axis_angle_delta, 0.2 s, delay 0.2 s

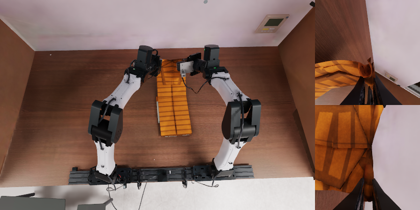R 549 -131 166, 65 52 -56, 60 10 79, 12. L 549 -6 172, 66 -50 -56, 59 -13 80, 11. Camera 27 30 901, 36 -2 -93, -3 -100 1

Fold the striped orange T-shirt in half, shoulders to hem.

right position: -7.2 -0.3 4.3; rotation: -0.20 -0.96 -0.18 7.3; gripper: 0.0
left position: -7.3 0.7 4.0; rotation: 0.23 -0.96 0.17 6.8; gripper: 0.0
